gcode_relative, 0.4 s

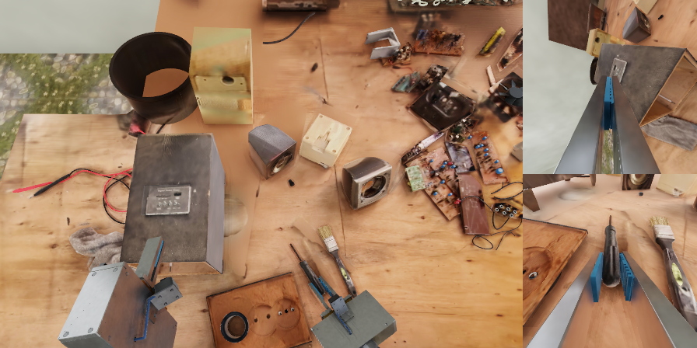R 465 -240 16, 77 31 -56, 37 -93 0, 19. L 548 39 321, 86 -13 -50, -51 -18 -84, 0. Base. Camera 437 -105 803, 39 -6 -92, -17 -99 -1

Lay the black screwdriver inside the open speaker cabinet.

T1 G91 G1 X-1.1 Y-0.5 Z20.0 A-0.1 B0.3 C-0.1 S0.0
